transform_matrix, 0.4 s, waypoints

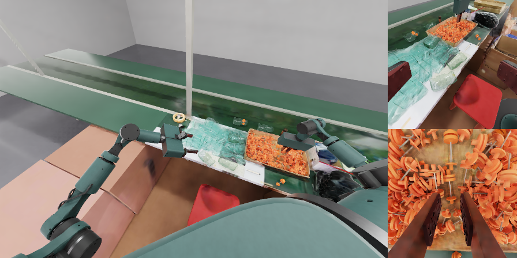R 388 -752 92, 13 -11 -99, -65 -76 0, 19. L 505 -168 273, -11 -88 -47, -99 12 1, 86. Base. Head -21 47. Camera 158 -23 769, 63 -27 -73, -36 -93 3
right matrix: 0.748 -0.652 0.129 0.388 -0.642 -0.759 -0.113 -0.752 0.171 0.002 -0.985 0.092; gripper: 0.019
left matrix: -0.049 -0.993 -0.107 0.505 -0.466 0.118 -0.877 -0.168 0.883 0.007 -0.469 0.273; gripper: 0.086
base: 0.000 0.000 0.000
head: -0.365 0.820

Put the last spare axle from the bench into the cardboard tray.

right matrix: 0.575 -0.810 0.114 0.354 -0.798 -0.586 -0.142 -0.673 0.182 -0.009 -0.983 0.078; gripper: 0.020
left matrix: -0.048 -0.993 -0.107 0.505 -0.467 0.117 -0.876 -0.168 0.883 0.008 -0.470 0.273
head: -0.363 0.818
